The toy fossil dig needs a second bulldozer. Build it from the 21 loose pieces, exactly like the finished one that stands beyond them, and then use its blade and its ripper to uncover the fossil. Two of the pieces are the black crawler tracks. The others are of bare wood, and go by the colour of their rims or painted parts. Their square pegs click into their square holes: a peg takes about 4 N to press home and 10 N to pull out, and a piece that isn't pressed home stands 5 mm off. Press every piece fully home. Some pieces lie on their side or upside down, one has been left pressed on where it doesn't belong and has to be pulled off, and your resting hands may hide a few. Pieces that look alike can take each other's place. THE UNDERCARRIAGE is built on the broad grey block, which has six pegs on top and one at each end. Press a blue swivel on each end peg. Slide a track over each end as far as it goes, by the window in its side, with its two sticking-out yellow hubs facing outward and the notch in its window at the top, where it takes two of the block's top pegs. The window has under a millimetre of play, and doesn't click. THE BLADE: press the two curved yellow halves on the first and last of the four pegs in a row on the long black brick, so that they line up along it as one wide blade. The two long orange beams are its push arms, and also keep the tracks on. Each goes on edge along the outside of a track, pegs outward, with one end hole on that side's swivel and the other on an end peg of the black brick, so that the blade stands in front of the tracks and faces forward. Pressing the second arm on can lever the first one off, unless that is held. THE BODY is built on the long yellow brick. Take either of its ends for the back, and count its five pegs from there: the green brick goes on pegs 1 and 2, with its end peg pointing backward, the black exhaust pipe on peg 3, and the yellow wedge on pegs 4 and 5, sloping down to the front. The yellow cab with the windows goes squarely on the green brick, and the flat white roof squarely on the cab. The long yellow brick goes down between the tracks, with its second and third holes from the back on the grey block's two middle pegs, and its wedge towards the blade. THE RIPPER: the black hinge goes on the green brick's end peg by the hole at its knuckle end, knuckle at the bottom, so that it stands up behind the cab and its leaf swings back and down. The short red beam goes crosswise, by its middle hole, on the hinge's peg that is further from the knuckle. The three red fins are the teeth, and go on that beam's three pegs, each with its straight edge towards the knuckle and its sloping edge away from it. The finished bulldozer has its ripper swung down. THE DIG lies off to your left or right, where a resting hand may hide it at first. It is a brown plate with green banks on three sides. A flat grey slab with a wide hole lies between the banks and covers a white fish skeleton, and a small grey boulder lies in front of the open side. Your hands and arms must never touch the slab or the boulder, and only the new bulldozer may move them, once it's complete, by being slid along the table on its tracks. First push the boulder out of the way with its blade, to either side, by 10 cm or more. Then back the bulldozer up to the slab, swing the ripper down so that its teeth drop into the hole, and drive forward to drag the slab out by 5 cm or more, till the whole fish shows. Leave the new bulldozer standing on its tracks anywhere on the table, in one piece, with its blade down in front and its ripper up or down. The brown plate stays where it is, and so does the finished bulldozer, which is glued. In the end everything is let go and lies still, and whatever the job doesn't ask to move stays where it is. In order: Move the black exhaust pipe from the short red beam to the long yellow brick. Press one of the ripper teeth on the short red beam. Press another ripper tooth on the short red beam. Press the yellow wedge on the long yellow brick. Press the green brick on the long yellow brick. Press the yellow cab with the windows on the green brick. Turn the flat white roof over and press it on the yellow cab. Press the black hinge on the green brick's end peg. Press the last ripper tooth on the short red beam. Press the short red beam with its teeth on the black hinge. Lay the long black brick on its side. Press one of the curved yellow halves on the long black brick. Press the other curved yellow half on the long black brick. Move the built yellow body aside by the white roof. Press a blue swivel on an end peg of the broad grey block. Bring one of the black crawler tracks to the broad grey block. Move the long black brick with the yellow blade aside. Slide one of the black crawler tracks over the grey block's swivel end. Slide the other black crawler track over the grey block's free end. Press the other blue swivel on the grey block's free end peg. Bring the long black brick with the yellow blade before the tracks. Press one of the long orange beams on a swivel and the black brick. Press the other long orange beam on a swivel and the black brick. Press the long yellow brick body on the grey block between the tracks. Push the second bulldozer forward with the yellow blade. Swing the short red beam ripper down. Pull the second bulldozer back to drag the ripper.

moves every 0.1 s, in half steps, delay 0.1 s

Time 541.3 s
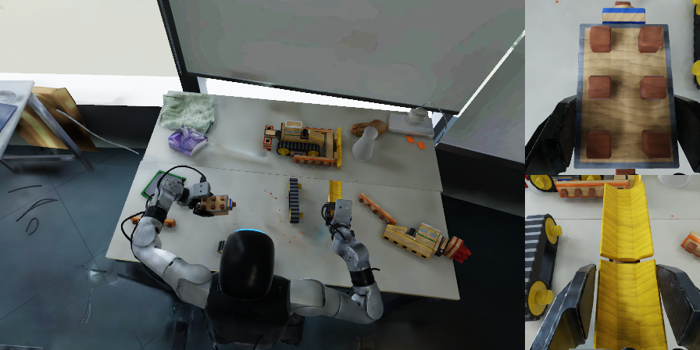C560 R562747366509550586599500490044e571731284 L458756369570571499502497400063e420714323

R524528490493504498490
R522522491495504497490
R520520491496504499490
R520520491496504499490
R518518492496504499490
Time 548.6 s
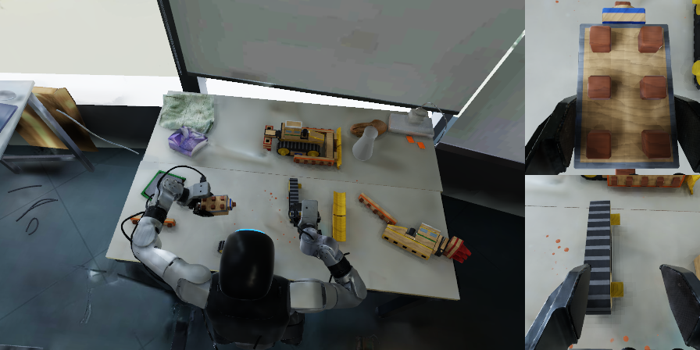C560 R536752367504552585600500495052e564740297 L458756369570571499502497400063e420714323

R484514522499498498500
R483514524
R486512521
R487510517
R488506516501496497500
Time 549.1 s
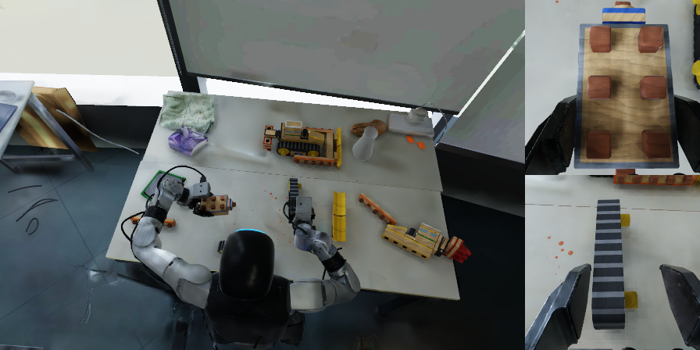C560 R533754371504553585600499495052e561742301 L458756369570571499502497400063e420714323

R488506514
R488504514
R486506515
R490502509
R494500506
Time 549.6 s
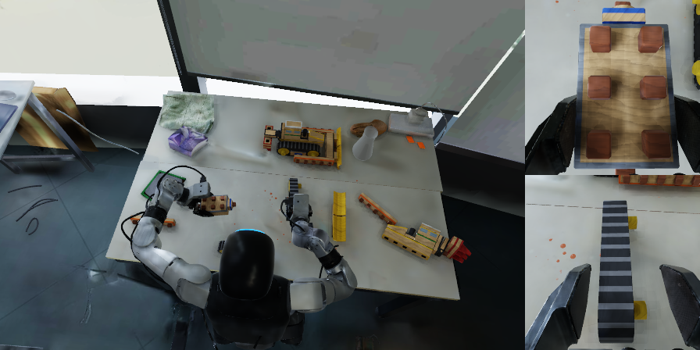C560 R531756374504553585600499496052e560743303 L458756369570571499502497400063e420714323

R495496504
R495496504
R494496502
R494496502
R494496502
R494496502
R494496502
R494496502
R496496501
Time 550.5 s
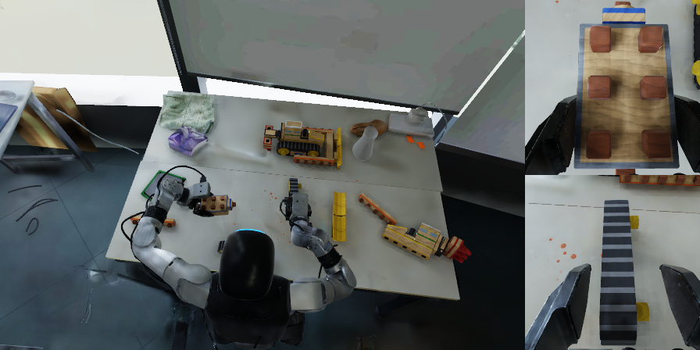C560 R531757375504553585600498497052e559743304 L458756369570571499502497400063e420714323

R498496501
hold
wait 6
R496500508503498501500 L529504505501502502490
R492502515 L559508508501504502490
R490506520 L580512508501508504490
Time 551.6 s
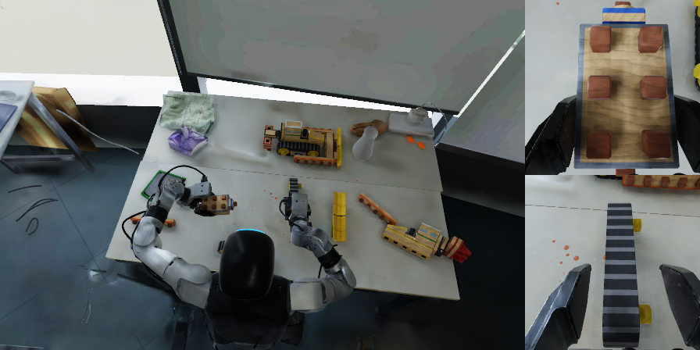C560 R530756375502551586600499498052e559743304 L461756370570571499502497400063e421715324

R494512521 L582518505501506504490
R498516520 L580520508501504504490
R500516521 L580520508501504504490
R500510515 L552512506
R500510515 L550516505
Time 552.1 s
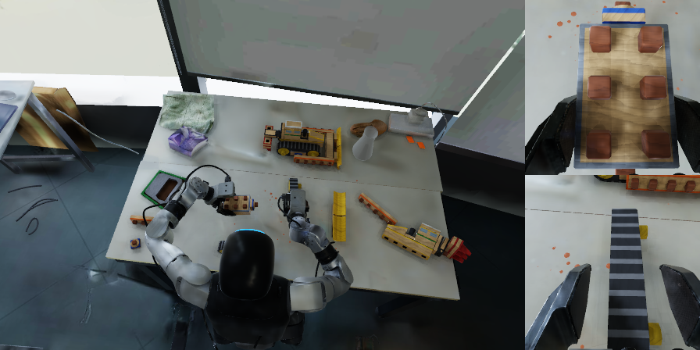C560 R529758379502551586600499498052e557743307 L478759371569572497498498400063e427717330

R500512519 L559522508501502504490
R500514521 L574524508501506504490
R501512516 L547518510
R501508510 L530524509
R499504509 L525528507503502503490
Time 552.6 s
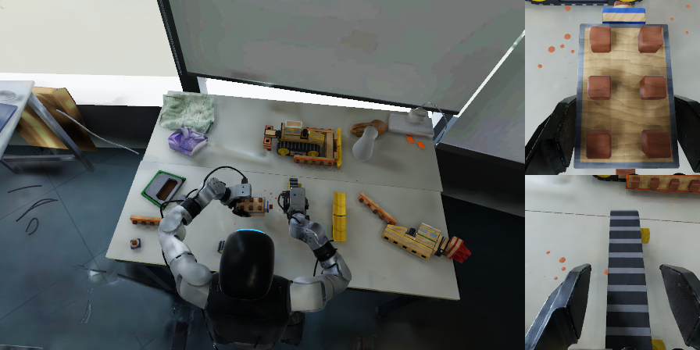C560 R529760383502551586600499498052e556743308 L490764372568573495496497400063e435720335

R498504507 L527528506
R498504507 L522526503
R500502506 L516522505503504501490
R499502504 L515518501
R497502505 L513514502
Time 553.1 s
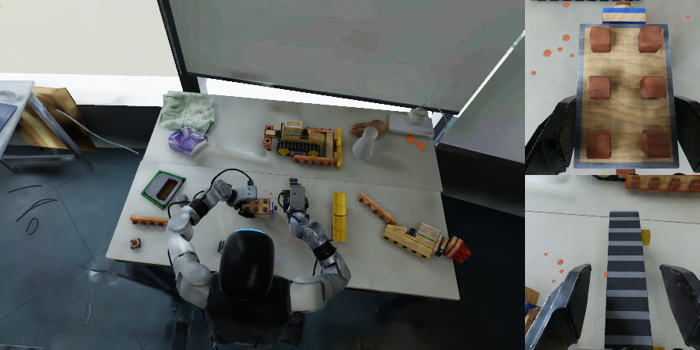C560 R529761384502552586600499498052e556743309 L495769373568573495495498400063e440723336

R497502505 L513514500
R497502505 L515514500
L510510499
R499502504 L506504500
R498502507 L504502499
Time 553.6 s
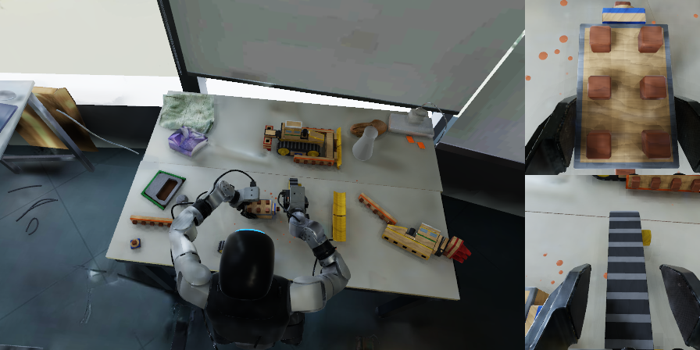C560 R529761384502552586600499498052e556743309 L497771374568573495495498400063e442725337

R498502507 L504502499
R499500504 L506500498
R499500503501500502460 L506500498
R499500503501500502460 L506500498
R499500503501500502462 L506500498
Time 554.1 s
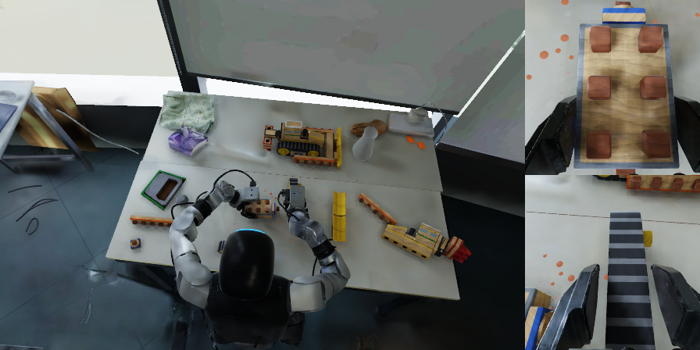C560 R529761385502552586600499498034e556743309 L497772374568573495495498400063e442725337

R501500502500500500470 L503500497
R501500502500500500470 L506500498
R501500502500500500470 L506500498
L505500496
L503500497
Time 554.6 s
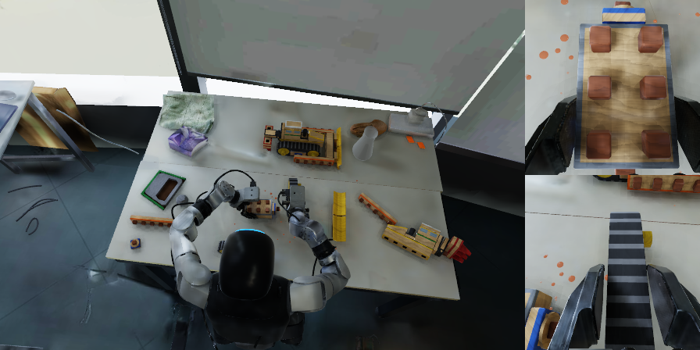C560 R529761385502551586600499499030e556743309 L497772374568574495495498400063e442725337

L504500499
L503500497
L504500499
L504500499
L504500499
L504500499
L504500499
L506500498
L506500498
hold
L504498499
L504498499
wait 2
L504498499
R500486500
R500470500 L504498499
R493470477501502502490
R486476463501504502490
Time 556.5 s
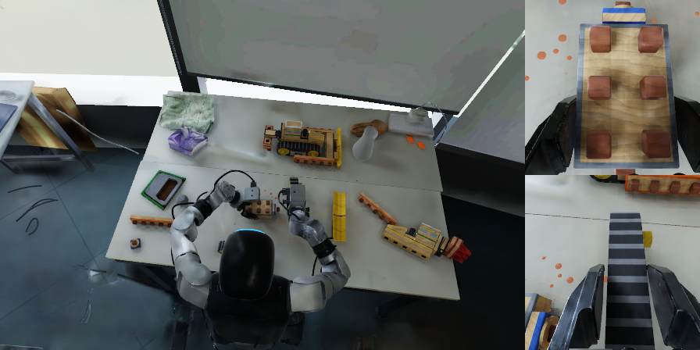C560 R530760385503552585600498498030e556743310 L497772374567574495494498400063e442725337

R483486455501504502490
R483496466501504502490
R483502474
R483506480
R486506483
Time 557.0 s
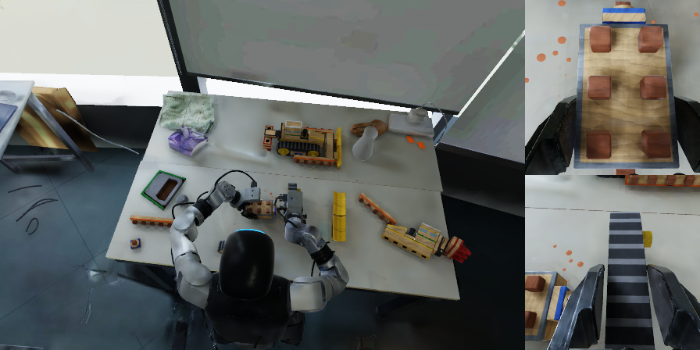C560 R527759378506552585600498494030e555745307 L497772373567574495494498400063e442725337

R489506487503502501490
R487506487
R487506485
R489504487500500500490
R491502490
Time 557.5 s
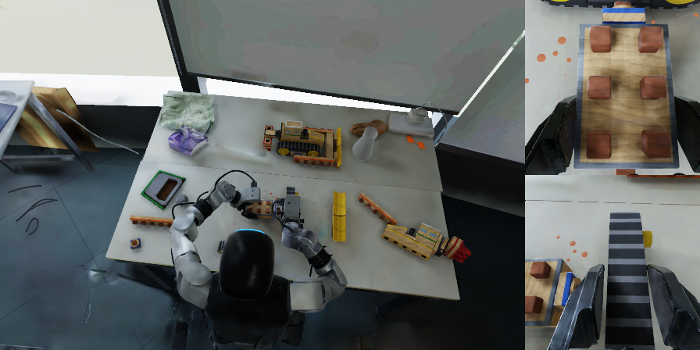C560 R525761375507552585600498493030e553747305 L497772373567574495494498400063e442725337

R492500496
R492500496
R495498497
R495498497
R497498497
R495498497
R495498497
R495498497
R495498497
R495498497
R495498497
R495498497
R497498497
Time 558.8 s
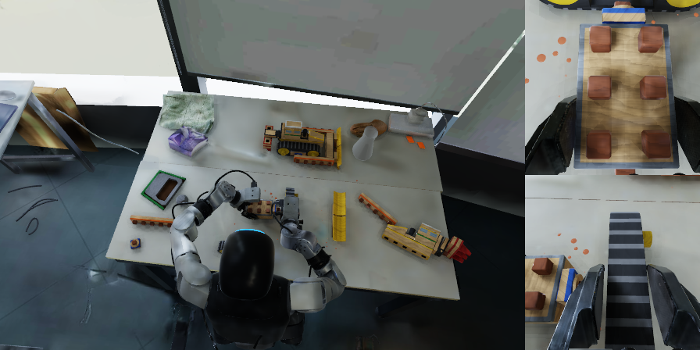C560 R525761374507552585600498493030e553748305 L497772373567574495494498400063e442725337

hold
hold
hold
hold
R497506505497500503490 L498498501499502509490
R497510509495498504490 L498498501497502516490
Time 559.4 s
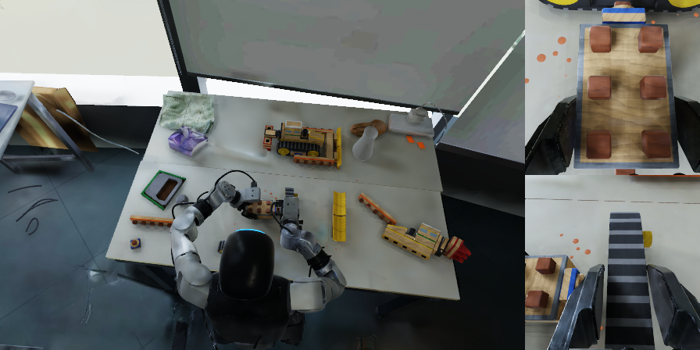C560 R524760374507552585600499493030e553748305 L497772374567574495494499400063e443725337

R480510511 L496502499496500514490
R463506508 L493506498496498508490
R463506503 L494506500
R475506502 L496504499
R483506499 L496504499
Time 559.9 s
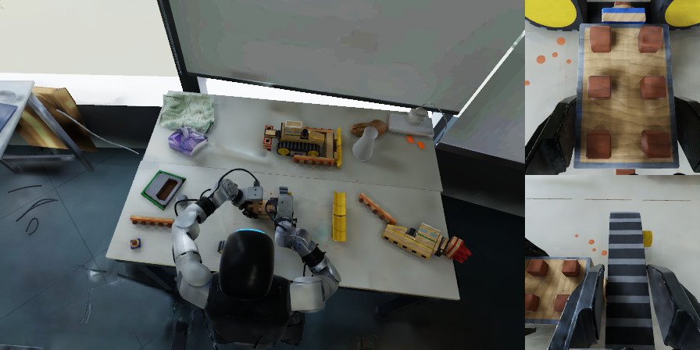C560 R519761376505553585600501494031e549749307 L498771374563578493492498400063e444723338

R481506500 L496502501
R477504501 L496502501
R477504501 L496502499
R476504504 L496502501
R476506504 L496502501
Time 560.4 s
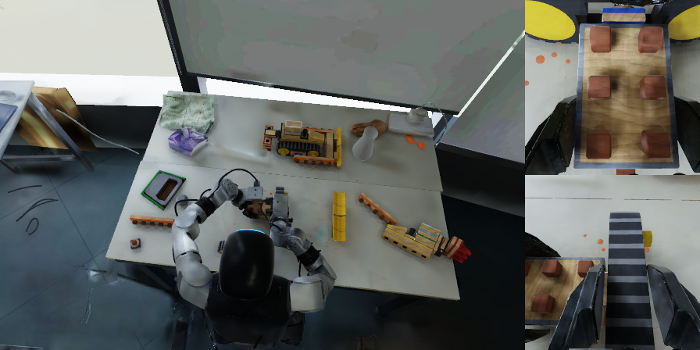C560 R515761376505553584600500493031e546750309 L498771373563578493492497400063e444723338

R468508504 L496502501
R456508501 L496502501
R453506498
R455504496498494501490 L503500495
R465504496 L503500497
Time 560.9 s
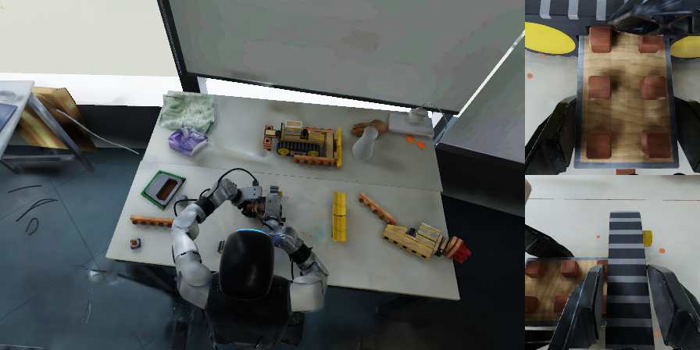C560 R510761377508553584600499491031e541750311 L497772374562579494494498400063e444723338

R465502501 L503500497
R466502500499494503490 L503500497
R470502499499492503490 L504500494
R474502498499492504490 L506500494
R474502498499492504490 L508502493
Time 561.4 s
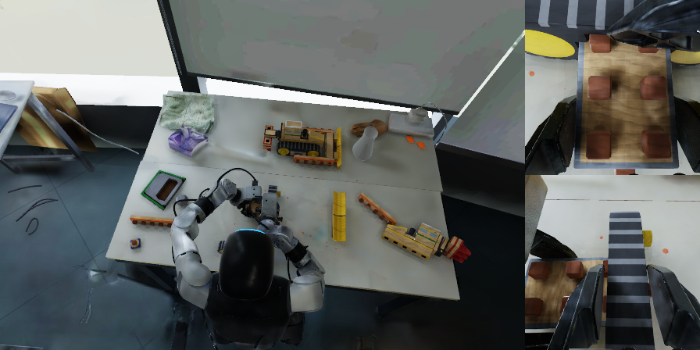C560 R508761377511553584599497489031e538750312 L496771375561579495494498400063e444723338

R475502495499492504490 L508500493
R475502495499490504490 L508500493
R473502496499490504490 L508500493
R475502495499490503490 L508500493
R475502495499490503490 L508500493
R475502495499490503490 L508500493
R476502497499492503490 L508500493
R476502497499492504490 L508500493
R476502497499490503490 L508502493
R476504497498486507490 L508502493496500493490
R476506497497480509490 L506504494494500489490
R471506495497478511490 L508502491494502489490
R471504495497482509490 L508500491496504493490
R468504493497490509490 L506498492496502495490
R462504493497494509490 L507498489494502496490
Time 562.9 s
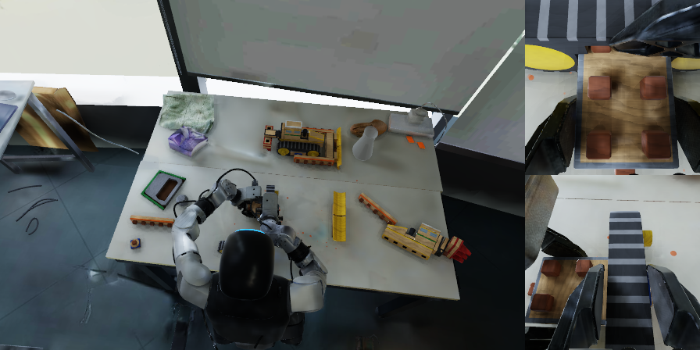C560 R507761377504553585600500495031e540750312 L497772375564577495494498400063e444724338

R458504493496492508490 L507498489496504495490
R454504494497490503490 L508498491497502497490
R453504492497484503490 L510498491497504497490
R455504491497482505490 L510498491
R455502491497484509490 L513496489498504494490
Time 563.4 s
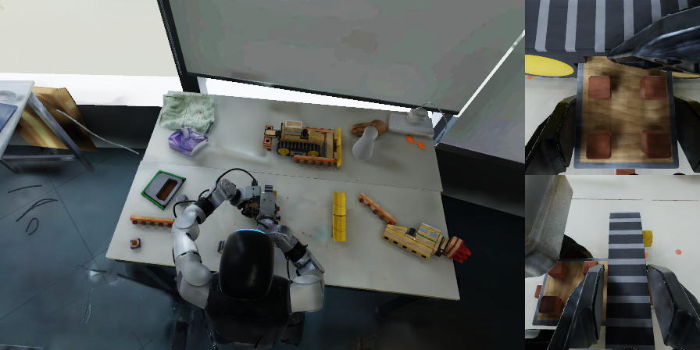C560 R505761377505553584600501493031e538750313 L497772374564576494494497400063e444724338

R453500492498486513490 L513496489498504494490
R453502492497488511490 L513496489498504494490
R453502492498488507490 L516496491498504494490
R460502492498488507490 L512498492497504497490
R464504493498486507490 L512498492
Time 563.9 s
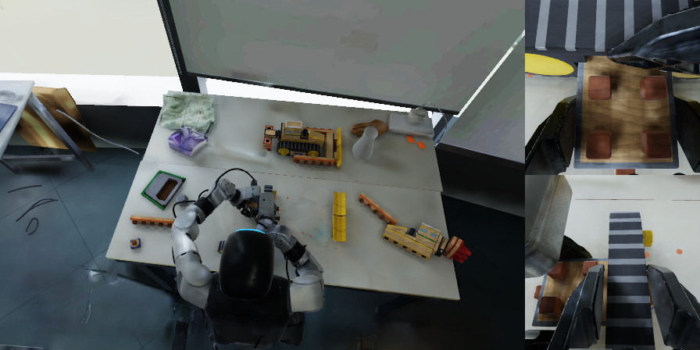C560 R505761377506553584600500492031e537750313 L496772374564576494494497400063e444724338

R469504495497486505490 L508500493497502497490
R475504495497488505490 L504502494
R473504496497488505490 L506502494
R473506494497488505490 L506502494
R473506494497490505490 L506502492
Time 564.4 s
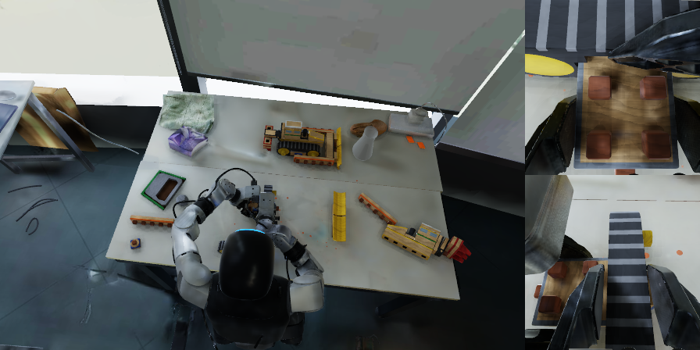C560 R505761378506553584600500493031e537750313 L496772375564576494494497400063e444724338

R473506494497490505490 L506502492
R472506492497490505490 L506500492
R473506494497490505490 L506502492
R473506494497490505490 L506502492
R473504494497490505490 L506500492
R472506492497490505490 L506502492
R472506492497490505490 L506502492
R473504494497490505490 L506500492
R473504494497490505490 L506500492
R473506494497490505490 L506502492
R472506492497490505520 L506502492
R472506492497490505520 L506502492
R473506494497490505517 L506500492
R484506495498494501500 L504500492
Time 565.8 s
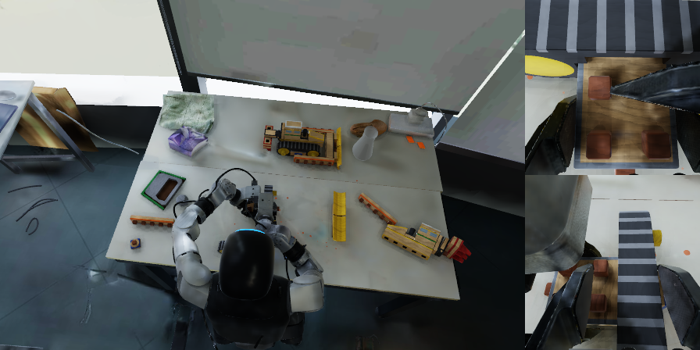C560 R503761377503553585600502495048e537750313 L497772375565576494494497400063e444724338

R486504496498494501500 L502502493
R486504496498494501500 L502500493
R486504496498494501500 L503500495
R486504496498494501500 L503500495
R486504496498494501500 L503502495
R486504496498494501500 L501500496
R488504495 L501500496
R488504495 L503500495
R491504497 L503502495
R491504497 L503500495
R491504497 L501500496
R491504497 L503500495
R491504497 L503502495
R491504497 L503502495
R491502497 L501500496
R491502497 L501500496
R491502497 L503502495
R491502497 L503500495
R491502497 L503500495
R515482500499492503500 L503502495
R538462500496486501500 L503500495
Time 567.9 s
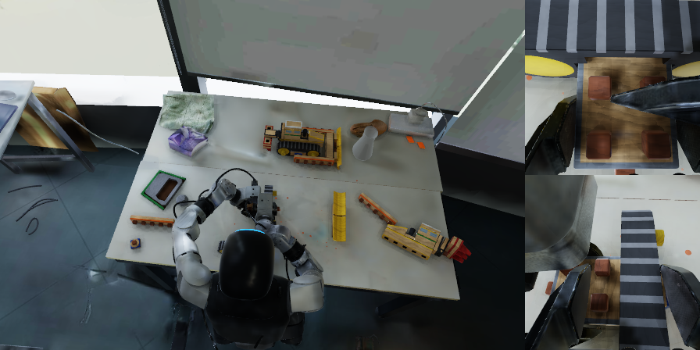C560 R502761377502554584600501497051e538749313 L497772374565576493494497400063e444724338

R555460501497474499500 L503500495
R570462507501470496500
R569478505500466494500 L496502501
R556480503498464494500 L494502502
R545482504498464494500 L494502502
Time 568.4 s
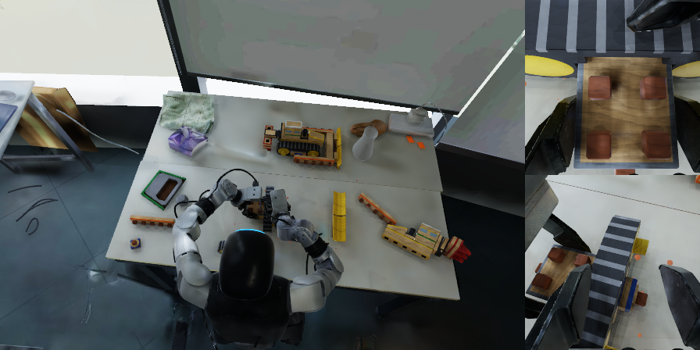C560 R511757376480558579597501524050e552743313 L498772373565575492492496400063e445724338

R542484507500464494500 L494502502
R544486511501466491500 L494502502
R549486514503468491500 L494502502
R547488514503468491500 L494502502
R544490513503468491500 L494502502
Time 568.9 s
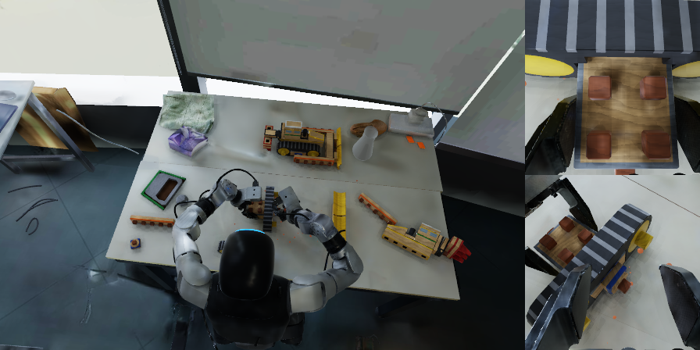C560 R515757374455562564583501556050e563733312 L498772373566575492492496400063e444724338

R537492516505466490500 L496502501
R531494517507466489500 L496500501
R526498517507466489500 L496500501
R526498517507466489500 L496500501
R528500516507466489500 L497500503
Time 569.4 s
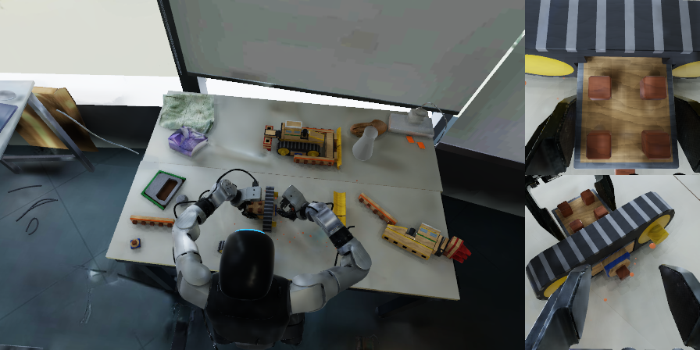C560 R516758372438565544560502580050e566725313 L498772373566575492492496400063e444724338

R529500518507466489500 L496502501
R527500519507466489500 L497502503
R523502520507466489500
R519504519507468489500 L497502503
R517504522508472491500
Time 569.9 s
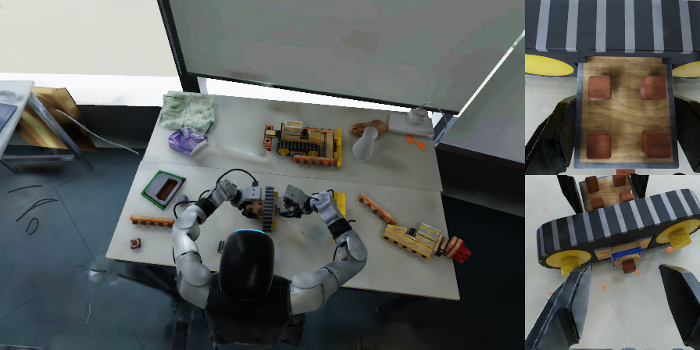C560 R516761371430568520530503595050e563723318 L498772373566575492492496400063e444724338

R516502522508480493500
R516502522508482493500
R514502523508480493500
R512500524508480493500
R516496522509490495500
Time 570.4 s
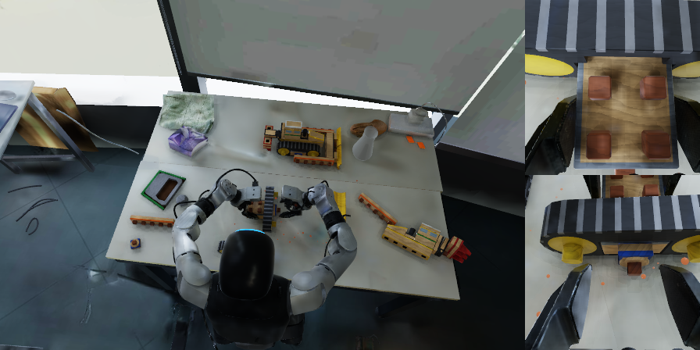C560 R515764370429570502507504600050e558724324 L498772373566575491492496400063e444724338

R519492521510502497500
R517488522510506499500
R514486523511508501500
R514488523510508499500
R512486524510508499500
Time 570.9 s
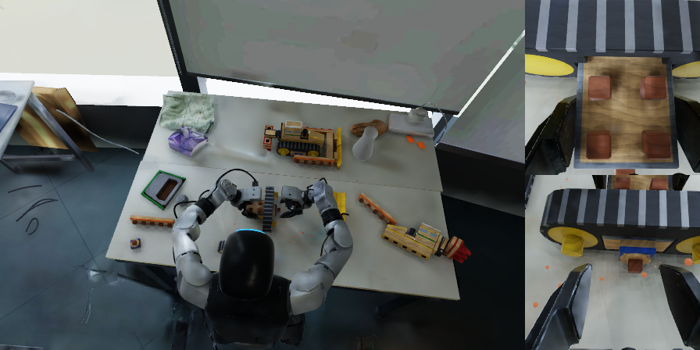C560 R515765370430571498502504600050e555724326 L498772373566575491492496400063e444724338

R512488524510508499500
R512486524511508501500
R514486525511508501500
R514486525511508501500
R512486524511510501500
R512484524512508498500
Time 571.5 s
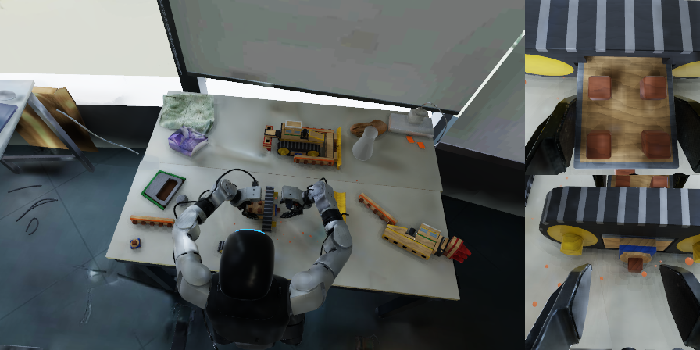C560 R516765370430571498501505600050e555724326 L498772373566575491492496400063e444724338

R512484524512508498500
R514486523510510499500
R514486525511510501500
R519486532515518500500
R526488540516526499500
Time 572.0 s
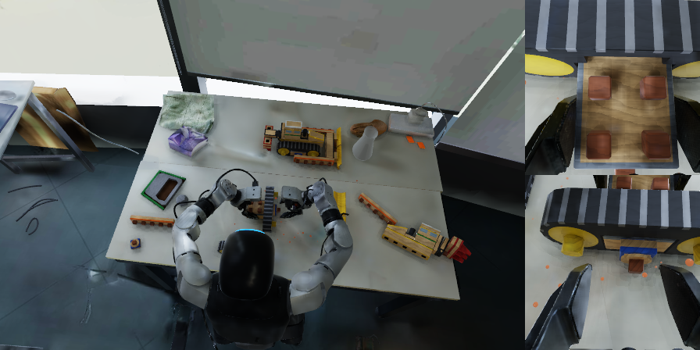C560 R516765370430572498502504600050e555724326 L498772373566575491492496400063e444724338

R514496537515522500500
R498500534513516502500
R497498528511510503500
R502500527511510501500
R504500526510510499500
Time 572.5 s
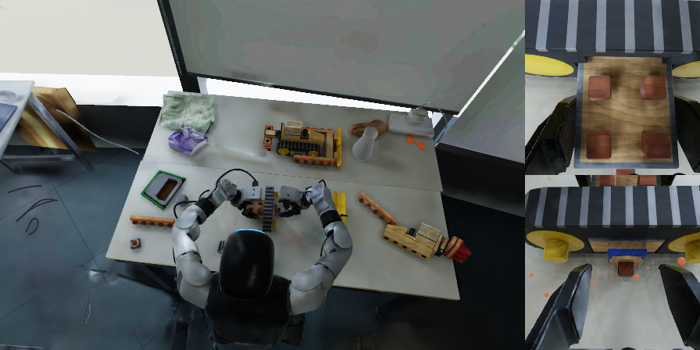C560 R514767372430572505508501600050e555725325 L498772373566575491492496400063e444724338

R502502525510510499500
R508498525510510499500
R508498525510510499500
R508500525510510499500
R505500523508510499500
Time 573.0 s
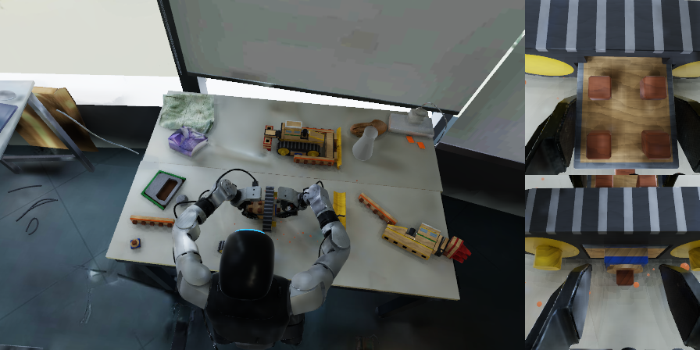C560 R512769373430571505508501600050e554726326 L498772373566575491492496400063e444724338

R508498525510510499500
R512494524510508499500
R514490525510508499500
R514488523508508499460
R514488525510508499460
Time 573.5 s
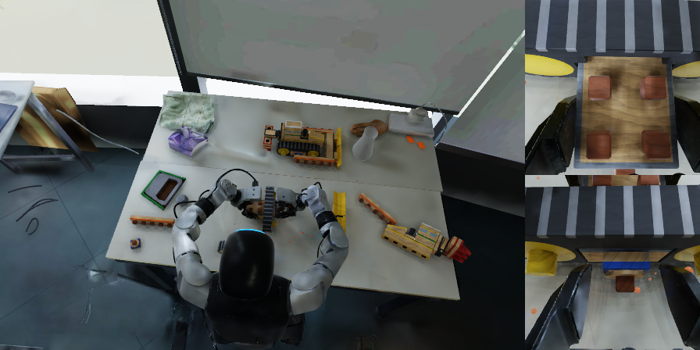C560 R511771373430572506509501600044e553727326 L498772373566575491492496400063e444724338

R514486525510508499463
R514486525510510499470
R515486527510510499470
R515486527510510499470
R514486525510510499490
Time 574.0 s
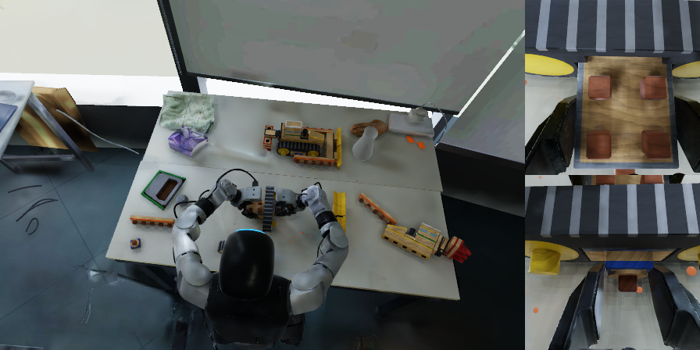C560 R511771373430572505508502600030e553727326 L498772373566575492492496400063e444724338

R515486527510510499490
R513486527510510499490
R514486525510508499490
R515486527510508499490
R514486525510508499490
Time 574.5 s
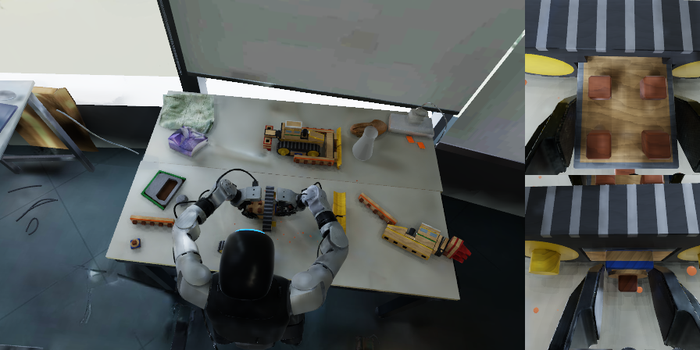C560 R511771373431572505508502600030e553727326 L498772373566575492492496400063e444724338

R515486527510510499490
R515486527512510498490
R515486527512510498490
R514486525512510498490
R512486525511510501490
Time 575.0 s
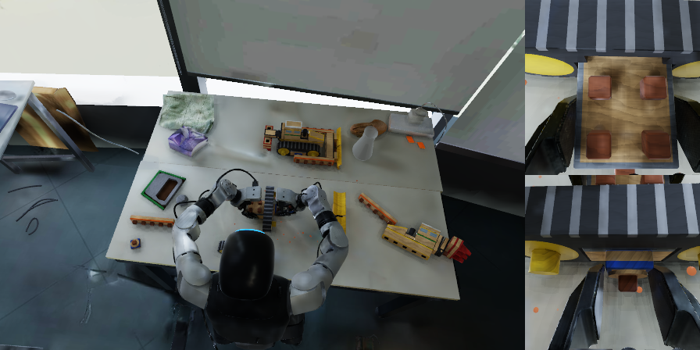C560 R511771373431572505508502600030e553727326 L498772373566575492492496400063e444724338

R512486525511510501490
R512486525511508501490
R515486527511508501490
R514486525511510501490
R514486525510510499490
